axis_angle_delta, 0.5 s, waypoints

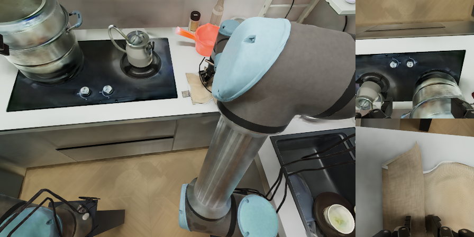R 586 -281 25, 0 0 -100, -16 99 0, 35. L 367 347 424, 47 1 -88, -3 100 0, 87. Camera 42 -28 745, 44 -10 -89, -6 -99 8

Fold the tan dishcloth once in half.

right position: -0.2 0.0 -1.0; rotation: 0.41 0.90 0.14 0.3; gripper: 3.5
